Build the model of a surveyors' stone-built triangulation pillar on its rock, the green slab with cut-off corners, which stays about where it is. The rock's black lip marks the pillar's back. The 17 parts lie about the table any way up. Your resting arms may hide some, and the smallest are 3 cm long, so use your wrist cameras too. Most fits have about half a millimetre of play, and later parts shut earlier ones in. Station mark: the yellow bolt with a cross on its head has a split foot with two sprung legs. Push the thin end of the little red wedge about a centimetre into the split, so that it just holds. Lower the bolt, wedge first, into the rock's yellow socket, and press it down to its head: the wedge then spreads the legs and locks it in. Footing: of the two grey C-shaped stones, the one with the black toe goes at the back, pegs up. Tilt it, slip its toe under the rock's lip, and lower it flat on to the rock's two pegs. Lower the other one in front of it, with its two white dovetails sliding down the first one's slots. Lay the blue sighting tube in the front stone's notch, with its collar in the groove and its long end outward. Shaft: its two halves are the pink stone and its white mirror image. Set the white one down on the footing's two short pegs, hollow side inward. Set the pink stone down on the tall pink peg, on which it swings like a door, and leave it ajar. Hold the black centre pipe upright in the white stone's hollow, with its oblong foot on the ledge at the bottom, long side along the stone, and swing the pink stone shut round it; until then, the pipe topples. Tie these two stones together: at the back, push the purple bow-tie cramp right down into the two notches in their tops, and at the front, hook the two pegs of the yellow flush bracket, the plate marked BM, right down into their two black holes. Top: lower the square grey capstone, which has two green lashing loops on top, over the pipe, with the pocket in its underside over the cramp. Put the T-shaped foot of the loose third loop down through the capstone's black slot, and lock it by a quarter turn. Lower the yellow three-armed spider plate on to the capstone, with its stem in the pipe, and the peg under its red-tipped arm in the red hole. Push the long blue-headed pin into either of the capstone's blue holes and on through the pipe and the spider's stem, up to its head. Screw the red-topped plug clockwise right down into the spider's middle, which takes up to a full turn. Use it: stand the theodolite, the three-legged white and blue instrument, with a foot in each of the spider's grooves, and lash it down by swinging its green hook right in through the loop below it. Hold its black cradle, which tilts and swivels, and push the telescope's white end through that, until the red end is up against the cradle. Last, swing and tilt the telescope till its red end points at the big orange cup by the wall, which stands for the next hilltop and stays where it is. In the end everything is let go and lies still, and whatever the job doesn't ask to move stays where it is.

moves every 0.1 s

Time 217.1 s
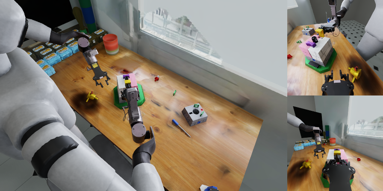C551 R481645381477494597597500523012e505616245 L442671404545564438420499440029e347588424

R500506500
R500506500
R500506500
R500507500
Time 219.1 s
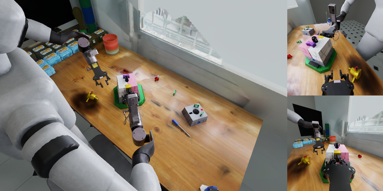C551 R481654381477494597597500523012e503621248 L442671404545564438420499440029e347588424

R500502499
R500502500
R500502500
R500502499
R500502499
R500502500
R500502500
R500502499
R500502499
R500502500
R500502500
R500502499
R500502499
R500502500
R500502500
R500502499
R500502499
R500502500
R500502500
R500502499
R500502499
R500502500
R500502500
R500502499500500500514
R500502499500500500508
R500502500500500500506
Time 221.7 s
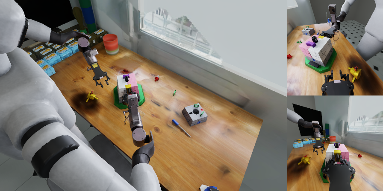C551 R481654381477494597597500523020e503621247 L442671404545564438420499440029e347588424

hold
hold
hold
R503485485
R507468470
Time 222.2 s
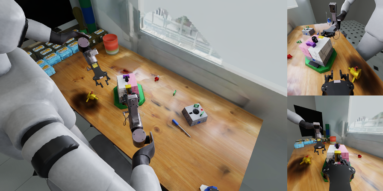C551 R481651377477493597597500523020e504617245 L442671404545564438420499440029e347588424

R519472474493500498500
R527485486486499496500
R533490492483499494500
R535492494483499493500
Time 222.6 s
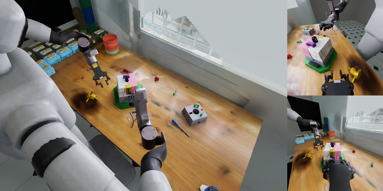C551 R492646371476515596597501524020e508601237 L442671404545564438420499440029e347588424

R535493495483499493500
R535494495484499493500
R535494495484499493500
R536496495483500494500
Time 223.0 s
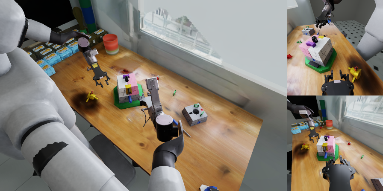C551 R504647368476541588596500527020e510592236 L442671404545564438420499440029e347588424

R538496496483500494500
R537496496484499493500
R537496497484499493500
R536497497484500494500
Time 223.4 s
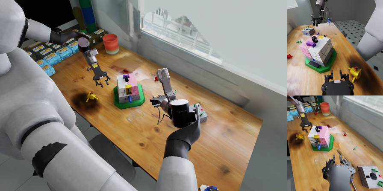C551 R518648365479565573596499529020e513593241 L442671404545564438420499440029e347588424

R536497498485500494500
R536499498484499495500
R535501498484499495500e513510532
R535500499484500495500
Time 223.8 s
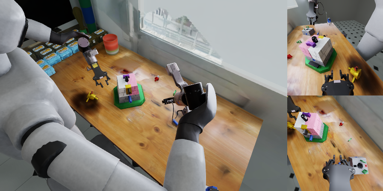C551 R533650362484583554595499531020e517596251 L442671404545564438420499440029e347588424

R533502498484500495500
R534503498484500494500
R534504497483499495500
R534505497483499495500
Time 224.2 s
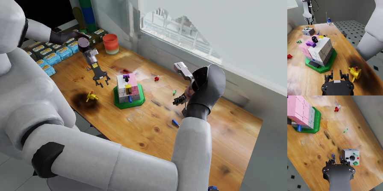C551 R546654359490595531595500532020e522593266 L442671404545564438420499440029e347588424

R532505497484500495500
R527505498487500495500e506478533
R522504499489499496500e504478527
R521503497491500496500
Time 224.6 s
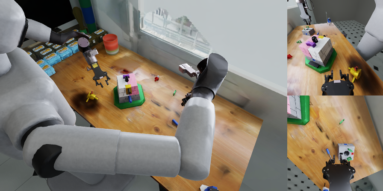C551 R556657358496599513594500533020e524587278 L442671404545564438420499440029e347588424

R515503498493500498500
R511504498495500498500
R509503500496500498500e500487513
R507502499496500499500e500484512
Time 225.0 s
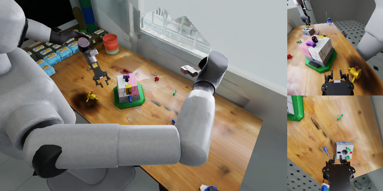C551 R560659357497600505594501533020e524584284 L442671404545564438420499440029e347588424

R510500498496500498500
R509501499497500498500
R507502499497500499500
R505502499497500499500e499489510
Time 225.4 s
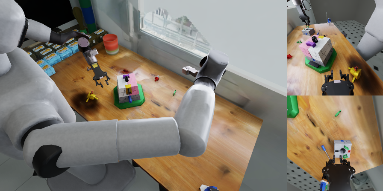C551 R562660357498600501594501533020e524581288 L442671404545564438420499440029e347588424

R503500500e499489506
R504498499
R502499500
hold
hold
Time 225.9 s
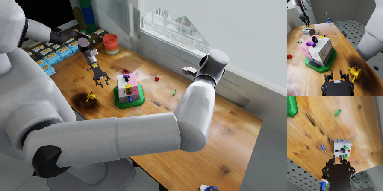C551 R563659357499600499594501533020e524579290 L442671404545564438420499440029e347588424

R501502500501500500525
R501505500501500500525
R500507500500500500517
R499508501
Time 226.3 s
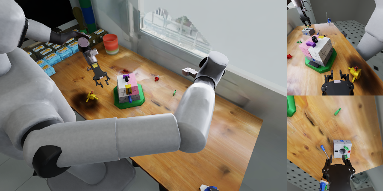C551 R563661357500600499594500534044e524580290 L442671404545564438420499440029e347588424

R499507501e500493502
R499507501e500492502
R504505499
R502505500
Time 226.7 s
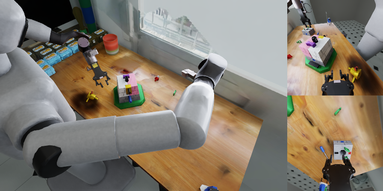C551 R563664357500600500594500534044e524579291 L442671404545564438420499440029e347588424

R500507500
R499508500
R499507500e500496502
R500506501e500495502
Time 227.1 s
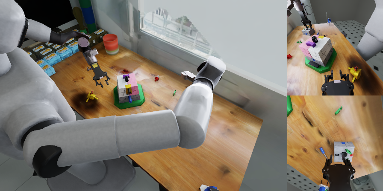C551 R563667357499600500594501534044e523579292 L442671404545564438420499440029e347588424

R503505499
R501505500
R499507500
R500508500
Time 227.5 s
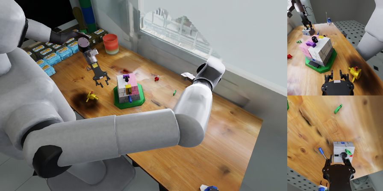C551 R563669357500600499594500534044e523579293 L442671404545564438420499440029e347588424

R500507500
R500506501e499497503
R499507502e499497503
R502505500
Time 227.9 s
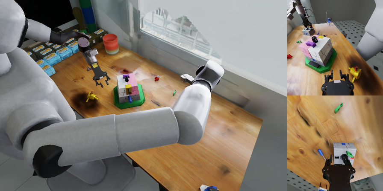C551 R563672357500600500594501534044e523580294 L442671404545564438420499440029e347588424

R501506500
R500507500
R499507500
R499504501
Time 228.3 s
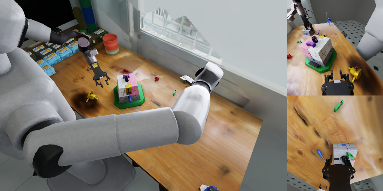C551 R563674357500600499594500534044e523581294 L442671404545564438420499440029e347588424

hold
hold
hold
R500500501501500500460
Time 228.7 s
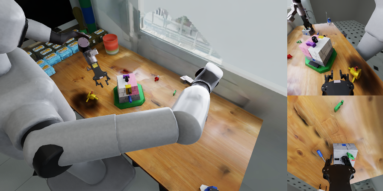C551 R563675357500600500594500534038e523581294 L442671404545564438420499440029e347588424

R500500500501500500460
R500500500500500500468
R500500499500500500469
R500500500500500500469
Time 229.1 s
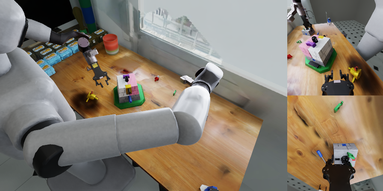C551 R563675357500600500594500534031e523580294 L442671404545564438420499440029e347588424

R500500499500500500469
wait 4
R500479500
R500457500
R489451508501494499490
R476458513501487499490
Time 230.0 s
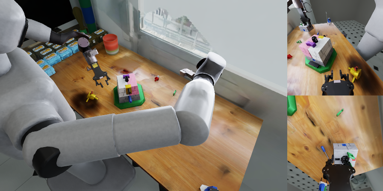C551 R560661358500600500592500539031e523573291 L442671404545564438420499440029e347588424

R464467515500482500490
R464470515501482499490
R466474514501483500490
R469477513500484500490e494475504
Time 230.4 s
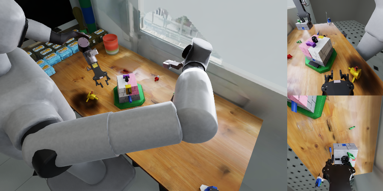C551 R545651363499600500580501560031e523565289 L442671404545564438420499440029e347588424

R477483510500488499490e494476506
R478482510500488498490
R475481511500486499490
R475484511500488500490
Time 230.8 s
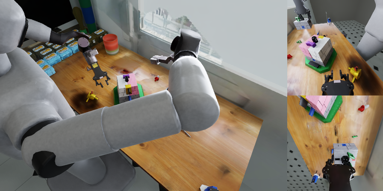C551 R535645367500600500568500573031e520558291 L442671404545564438420499440029e347588424

R475484512501488500490
R472483512501486500490e490478509
R475485511501488500490e489476510
R479484510500488498490
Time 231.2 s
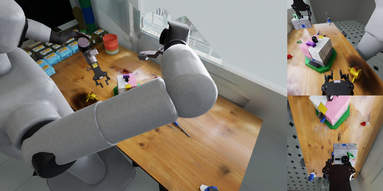C551 R525639371499600500554500584031e517552294 L442671404545564438420499440029e347588424

R475484511500486499490
R476487510500488499490
R476487511500488499490
R471485512500485500490e486481512
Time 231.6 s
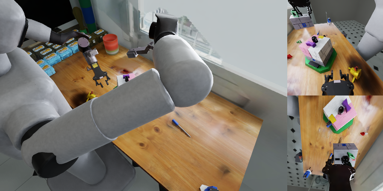C551 R514635375499600500538501592031e515548297 L442671404545564438420499440029e347588424

R475487511501488500490e486480511
R479487510501489498490
R474488511500486499490
R475489510500488500490
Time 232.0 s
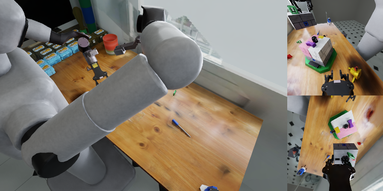C551 R504630379499600500521500598031e510542302 L442671404545564438420499440029e347588424

R476489511500488500490e485486512
R471488512500485500490e482483514
R478490511501488498490
R478491510501489499490
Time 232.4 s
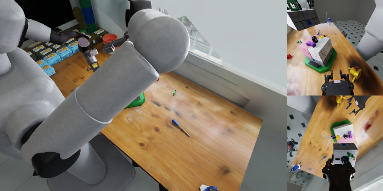C551 R494627382499600500503500600031e504538307 L442671404545564438420499440029e347588424

R471490512501486500490
R476491510500488500490e482487512
R477493511500489499490e480487513
R478493512501488498490
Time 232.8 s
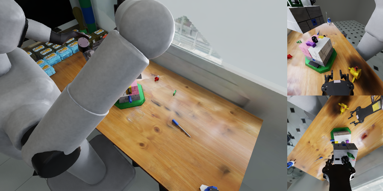C551 R484624386499600499486500599031e499535311 L442671404545564438420499440029e347588424

R477495511501489499490
R488504507501494500490
R496512503e494499506
R499515501e495499505
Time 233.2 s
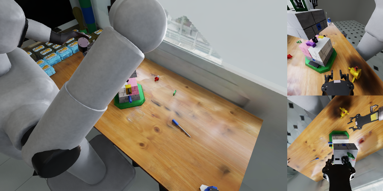C551 R479627388499600501478499598031e496534314 L442671404545564438420499440029e347588424

R501512500
R500509501
R500508500
R500507500
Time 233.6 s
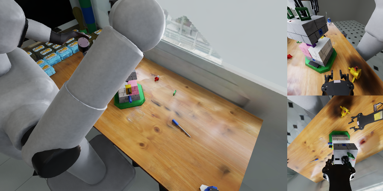C551 R479630388499600500478499598031e496535315 L442671404545564438420499440029e347588424

R500507500
R499507500
R500506500
R500503501
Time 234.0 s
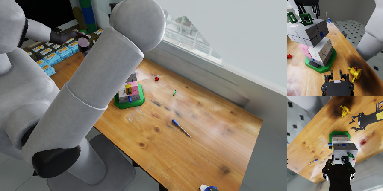C551 R479633388499600500478499597031e496536316 L442671404545564438420499440029e347588424

hold
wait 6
R501501499
R501502498
R501503497499500500490
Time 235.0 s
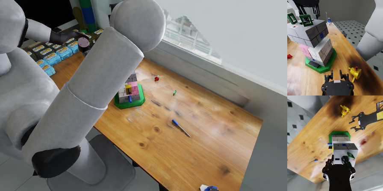C551 R479633388499600501478499598031e496536316 L442671404545564438420499440029e347588424

R501503496
R500504497
R500505498
R500505499
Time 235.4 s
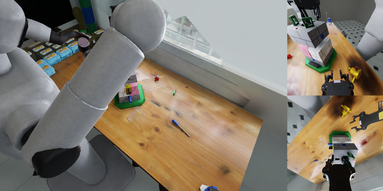C551 R479635388499600500478500598031e496536316 L442671404545564438420499440029e347588424

R500505499
R500505499
R500506499
R500508499
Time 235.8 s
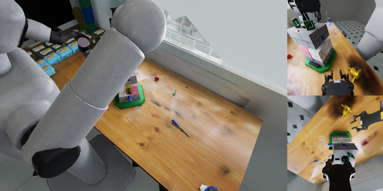C551 R479637387499600500478500598031e497537317 L442671404545564438420499440029e347588424

R500508499e505508502
R500506499e506507501
R499505499
R499506500
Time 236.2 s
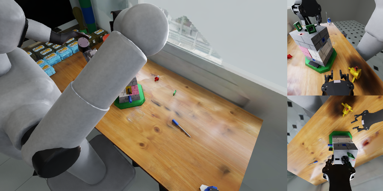C551 R479639387499600500478500598031e498539317 L442671404545564438420499440029e347588424

R500505500
R500504499
R500503499
R500503499
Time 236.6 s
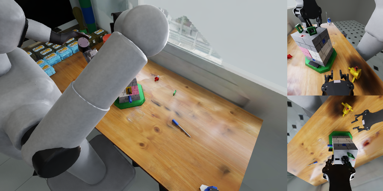C551 R479640387499600500478500598031e498540318 L442671404545564438420499440029e347587423

R500503499
R500503499
R500503500
R500503500
R500500500
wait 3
R500500500500500500514 L500487500
R500500500500500500511 L500475500
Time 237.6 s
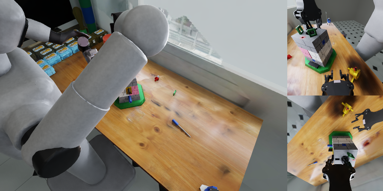C551 R479641387499600500478500598035e498539317 L442668403545564438420498441029e347587423

R500478500500500500510 L501467501
R500457499 L501467501
R507463502504506502500 L501479501
R513482502508512505500 L501492501
